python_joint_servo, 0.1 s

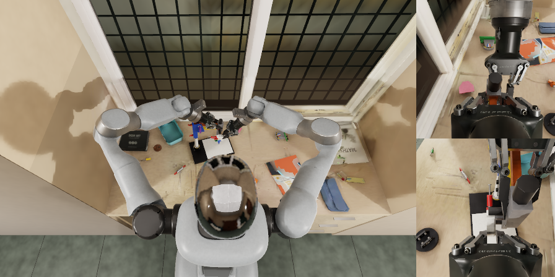R joints 25 59 -84 75 48 -11 -53, 530 -35 164, -5 53 -85, 99 17 4, 16. L joints 140 58 -78 -83 -83 11 34, 555 -21 236, 12 -67 -73, -99 -16 -2, 25. Camera -151 26 1309, 50 2 -86, 0 -100 -2
right.servo_j([0.442, 1.029, -1.462, 1.307, 0.836, -0.201, -0.930])
right.gripper.move(0.016)
left.servo_j([2.443, 1.009, -1.369, -1.450, -1.444, 0.191, 0.588])
left.gripper.move(0.025)

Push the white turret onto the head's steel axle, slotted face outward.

right.servo_j([0.440, 1.036, -1.463, 1.296, 0.837, -0.200, -0.934])
right.gripper.move(0.000)
left.gripper.move(0.000)
